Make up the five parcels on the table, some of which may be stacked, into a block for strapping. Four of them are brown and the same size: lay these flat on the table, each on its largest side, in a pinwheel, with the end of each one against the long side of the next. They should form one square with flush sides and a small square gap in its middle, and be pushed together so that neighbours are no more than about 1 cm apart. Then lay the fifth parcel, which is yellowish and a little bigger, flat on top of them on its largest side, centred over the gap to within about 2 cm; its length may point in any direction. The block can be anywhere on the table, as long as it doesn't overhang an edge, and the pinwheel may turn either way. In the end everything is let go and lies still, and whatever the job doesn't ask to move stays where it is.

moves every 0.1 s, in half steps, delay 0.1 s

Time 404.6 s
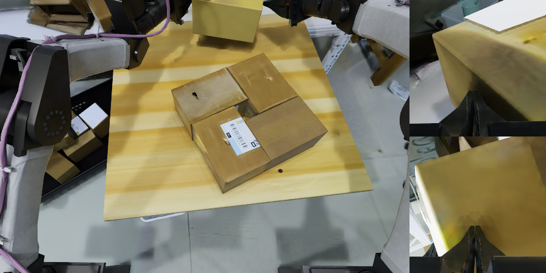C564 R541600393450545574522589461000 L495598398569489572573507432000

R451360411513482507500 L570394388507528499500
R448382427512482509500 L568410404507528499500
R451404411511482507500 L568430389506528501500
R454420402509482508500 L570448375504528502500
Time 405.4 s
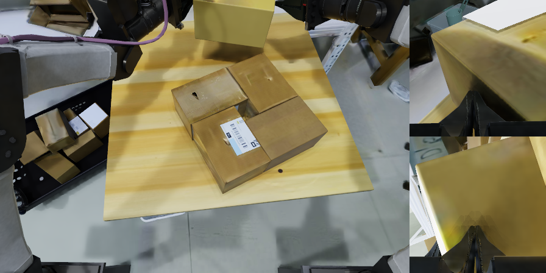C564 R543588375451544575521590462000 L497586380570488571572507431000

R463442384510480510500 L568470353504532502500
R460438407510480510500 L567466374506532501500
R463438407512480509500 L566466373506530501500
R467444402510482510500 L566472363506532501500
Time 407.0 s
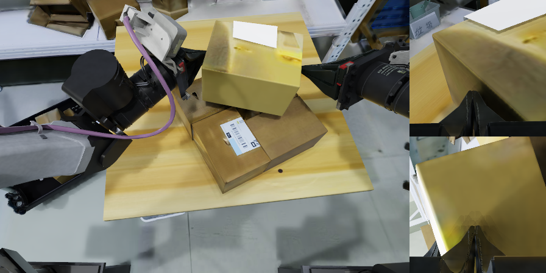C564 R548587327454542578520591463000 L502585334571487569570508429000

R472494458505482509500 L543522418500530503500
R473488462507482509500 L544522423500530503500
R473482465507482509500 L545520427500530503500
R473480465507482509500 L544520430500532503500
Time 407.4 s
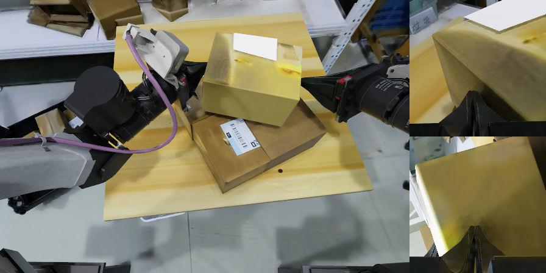C564 R548591324454543577520590462000 L502588331571488569570509429000

R471478466507482509500 L544522433500532503500
R471480466507482509500 L544526433498532504500
R473480468506482508500 L544528433498532504500
R472476471507482509500 L544526433498532504500
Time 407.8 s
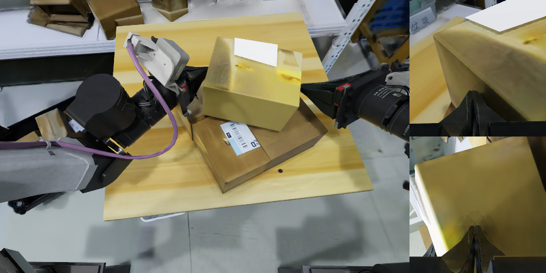C564 R548593322454543577520590462000 L503589329571487569570509429000

R472470474507482509500 L544522436498530504500
R473468475507482509500 L542518437498530504500
R472464476507482509500 L543514438498532504500
R472466476507482509500 L543514438498532504500
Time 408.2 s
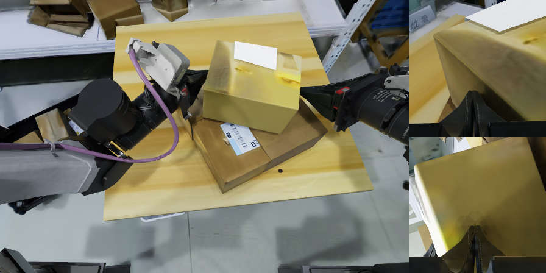C564 R548594321454544577520590461000 L503590329571487569570509429000

R472466476507482509500 L543514438498532504500
R472466476507482509500 L543514438498532504500
R472466476507482509500 L543514438497532502500
R472466476507482509500 L543514438497532502500
R469484473507478509500 L548530428497534502500
R465502469506472511500 L555546417498536501500
R469504471505474509500 L550548421498534504500
R472498474503476508500 L546540429495532506500
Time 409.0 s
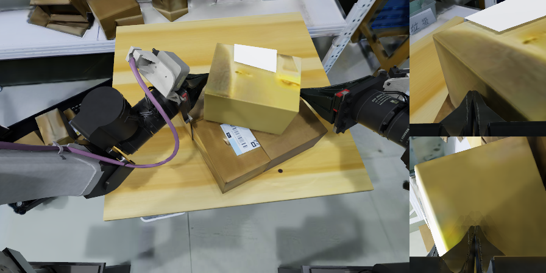C564 R549597321454543577520590462000 L503595327571486569570509430000

R483482488508484504500 L526516452498522504500
R497472500510494500500 L508502474501510502500
R512476493510494500500 L490500475501512502500
R527476486510494500500 L472500474501512502500
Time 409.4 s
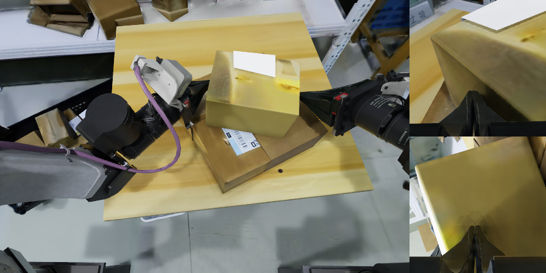C564 R550597321453543577520590462000 L503595327571486569570509429000

R526442488513492500500 L472468481503512500500
R518408491516492498500 L475428491505508496500
R520392502517492489500 L462410507499500498500
R527384515521494478500 L449406519496492501500
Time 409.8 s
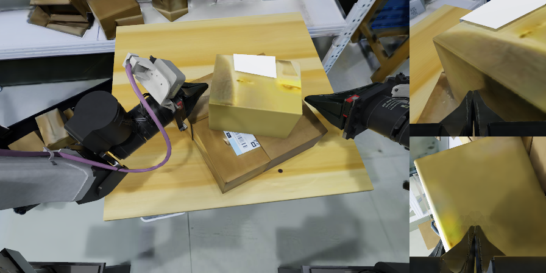C564 R553595319452546575520589458000 L501594325574490566567508426000

R525410513520496480500 L452418520499492498500
R527428509520494474500 L443436524497488500500
R533442507515494468500 L432462530488484507500
R533444510517494466500 L429470532486482508500
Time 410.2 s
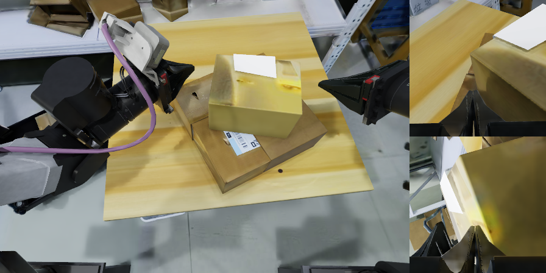C564 R556586320455551574530586459000 L492588330569502572572505431000

R535444513519492462500 L426452535491480505500
R539450511516492462500 L423450537489478506500
R539452511517492464500 L423456535491478507500
R540450512516492462540 L423460537490478510540
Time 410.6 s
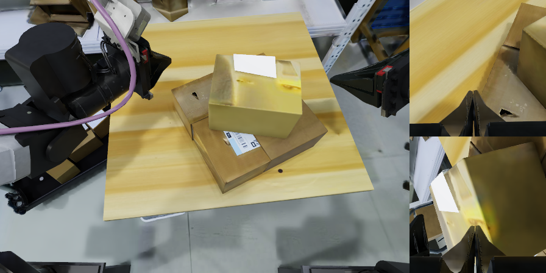C564 R560583320459556572543582461000 L483587335561514578578502438000

R540450509515492461540 L419470540487478513540
R536452510516494465540 L429472535491482512540
R537456509516494465540 L428472538491480512540
R539462508511494466540 L429486535487480513540
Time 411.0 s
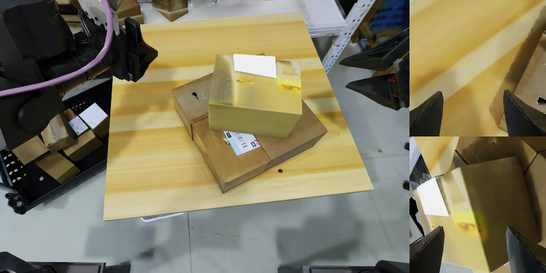C564 R564580321466562571558573465065 L471585341550529582585501448064

R537464509510494467522 L430490537485480514522
R535468509509494470505 L436490532489482511506
R531470507508494474500 L445486527493486511500
R528472506508496478500 L452486522496488508500
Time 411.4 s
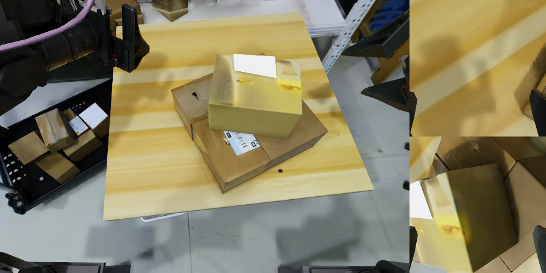C564 R567580321471566569567565465086 L463585345541539582589500455086

R523470507509496483500 L458486518496490508500
R522470506509498485500 L463488514498492507500
R519468505509498485500 L466488511498492507500
R519468505509500488500 L467490510498494507500
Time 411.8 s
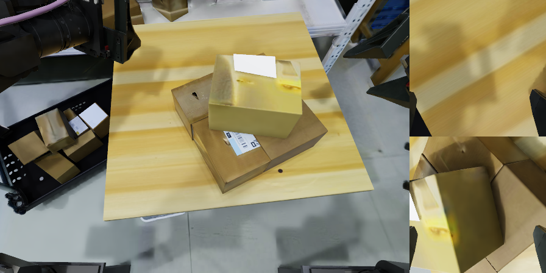C564 R568581321474569567572560466086 L459585348536544582591501460086

R519468505509498488500 L467490510499494506500
R516468505509498488500 L466488511499494506500
R514470505508498491500 L472490506498494504500
R514468505509500493500 L478488504
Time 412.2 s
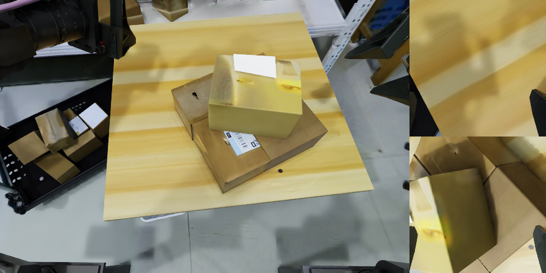C564 R570581322476571566575557467086 L456585350533547582593502462086

R511468504509500495500 L481490502
R510466503509500495500 L483490501
R510466503509500495500 L483492501
R510466503509500495500 L483492501
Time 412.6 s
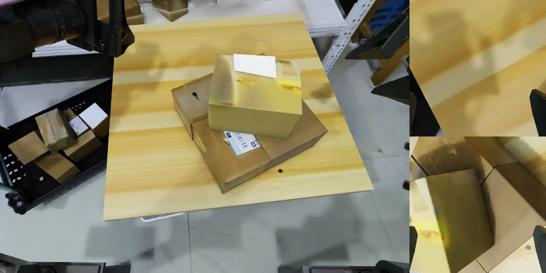C564 R570581322477571566576556466086 L456585350532547582593502462086

R510466503509500495500 L483492501
R508466504510500497500 L483492501
R508466504510500497500 L487490500
R508468504510500497500 L494490499
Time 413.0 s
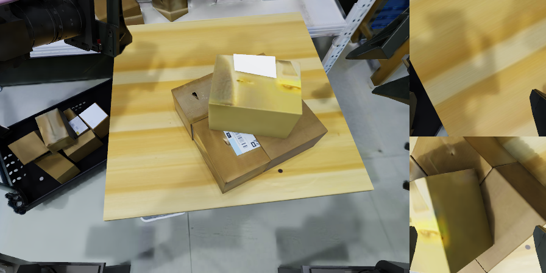C564 R570581322477571566576556466086 L454585350531547582593502464086

R508468504510500497500 L497492500
R508468504510500497500 L499492498
R508468504510500497500 L498494497
R508468504510500497500 L498494497
R508470504509500495500 L498494497
R506476501508500497500 L498494497
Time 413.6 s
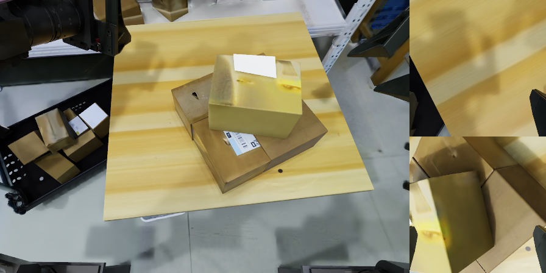C564 R571579322477570568576556468086 L454584350531547582593503463086

R503484498 L498494497
R503490498 L499494498
R503490498 L499494498
R502490496 L499494498
R502490496 L499494498
R502490496 L499494498
R502490496 L500494497
R502490496 L500494497
R502490496 L500494497
R503490498 L500494497
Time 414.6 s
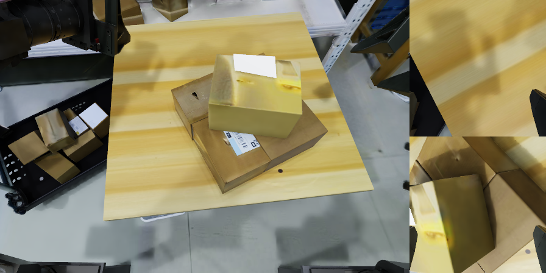C564 R571578322478569569577556469086 L454584350531547583593503464086

R502494499 L500494497
L500494497
L500494497
L500494497
